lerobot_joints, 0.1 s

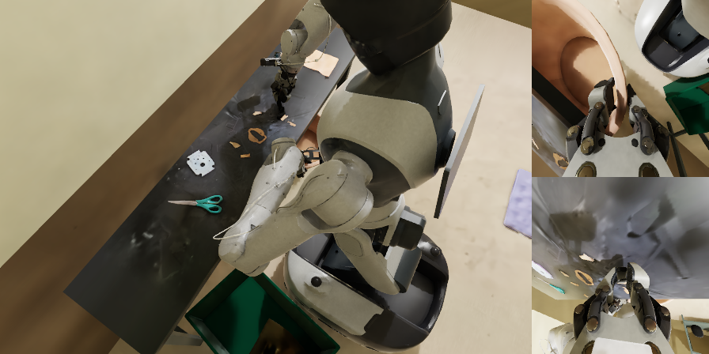R joints 52 -64 -75 -114 110 19 6, 381 -185 32, 15 23 -96, -53 -80 -28, 16. L joints 48 -55 -9 -120 93 -56 -32, 170 -25 -60, -11 -48 -87, -57 75 -34, 15. Camera -25 559 996, 25 -40 -88, -85 -53 0
{"right_j1.pos": 51.8, "right_j2.pos": -64.0, "right_j3.pos": -74.6, "right_j4.pos": -114.1, "right_j5.pos": 110.3, "right_j6.pos": 19.2, "right_j7.pos": 6.0, "right_grip.pos": 13, "left_j1.pos": 47.6, "left_j2.pos": -55.0, "left_j3.pos": -9.5, "left_j4.pos": -119.6, "left_j5.pos": 92.6, "left_j6.pos": -55.9, "left_j7.pos": -31.7, "left_grip.pos": 12}

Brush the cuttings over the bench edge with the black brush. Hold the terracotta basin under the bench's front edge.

{"right_j1.pos": 54.5, "right_j2.pos": -61.4, "right_j3.pos": -75.5, "right_j4.pos": -122.1, "right_j5.pos": 111.0, "right_j6.pos": 18.6, "right_j7.pos": 0.1, "right_grip.pos": 0, "left_j1.pos": 47.6, "left_j2.pos": -55.0, "left_j3.pos": -9.5, "left_j4.pos": -119.6, "left_j5.pos": 92.6, "left_j6.pos": -55.9, "left_j7.pos": -31.7, "left_grip.pos": 0}
